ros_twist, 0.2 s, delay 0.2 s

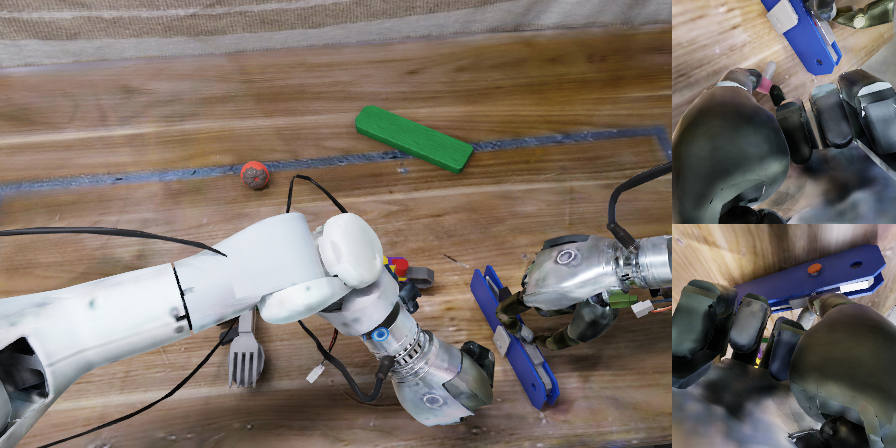R 385 -248 68, -17 18 -97, -72 -69 0, 0, tips -3 -155 237, -5 -159 236, 5 -144 145, 30 -140 147, 46 -147 132. L 363 -152 49, 49 -53 -69, -84 -50 -21, 13, tips -43 152 230, -42 176 229, -22 150 141, 1 149 140, 15 160 128. Camera 29 42 881, 57 -9 -82, -15 -99 0

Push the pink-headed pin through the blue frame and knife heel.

right_twist: {linear: {x: -0.003, y: -0.001, z: -0.008}, angular: {x: 0.00, y: 0.00, z: 0.00}}
right_gripper: {position: 0.000}
right_thumb: {thumb_x: 0.000, thumb_y: 0.000, thumb_z: 0.000}
right_index: {index_x: 0.000, index_y: 0.000, index_z: 0.000}
right_middle: {middle_x: 0.000, middle_y: 0.000, middle_z: 0.000}
right_ring: {ring_x: 0.000, ring_y: 0.000, ring_z: 0.000}
right_little: {little_x: 0.000, little_y: 0.000, little_z: 0.000}
left_twist: {linear: {x: -0.032, y: -0.057, z: 0.002}, angular: {x: 0.02, y: -0.05, z: -0.22}}
left_gripper: {position: 0.000}
left_thumb: {thumb_x: 0.000, thumb_y: 0.000, thumb_z: 0.000}
left_index: {index_x: 0.000, index_y: 0.000, index_z: 0.000}
left_middle: {middle_x: 0.000, middle_y: 0.000, middle_z: 0.000}
left_ring: {ring_x: 0.000, ring_y: 0.000, ring_z: 0.000}
left_little: {little_x: 0.000, little_y: 0.000, little_z: 0.000}
